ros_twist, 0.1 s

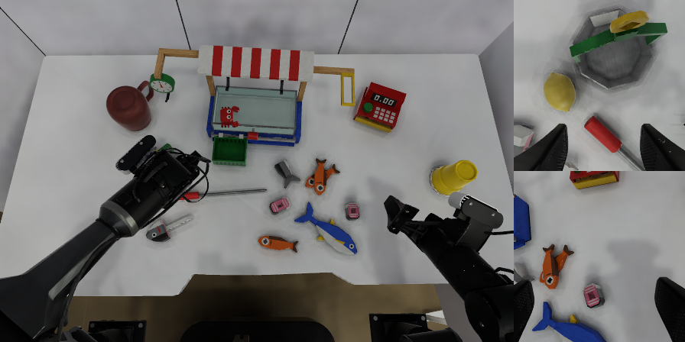R 238 -283 168, 70 8 -71, -27 -89 -37, 90. L 324 172 89, 24 19 -95, 74 -68 5, 52. Camera 127 2 757, 31 -1 -95, -2 -100 0

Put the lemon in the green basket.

right_twist: {linear: {x: 0.000, y: 0.000, z: 0.000}, angular: {x: 0.00, y: 0.00, z: 0.00}}
right_gripper: {position: 0.089}
left_twist: {linear: {x: -0.013, y: 0.048, z: -0.030}, angular: {x: 0.01, y: 0.06, z: 0.34}}
left_gripper: {position: 0.042}
